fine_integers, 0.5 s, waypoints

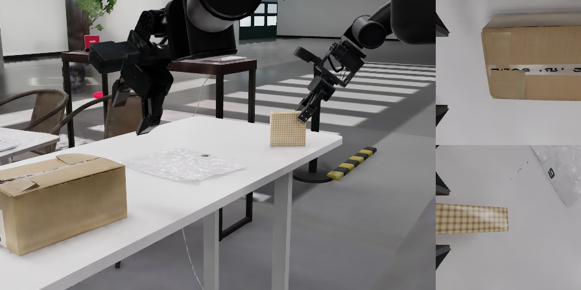R 409 -332 90, 45 36 -82, 64 -77 0, 55. L 419 318 185, 53 -4 -85, 85 -6 53, 75. Camera -291 961 373, 59 -77 -25, -79 -61 0
40930,-33178,8988,-26499,-9561,-8412,5544,41910,31762,18482,19660,18286,5226,7472

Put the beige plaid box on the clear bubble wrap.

40941,-33165,8993,-26492,-9560,-8434,3859,41912,31765,18480,19660,18277,5229,7525
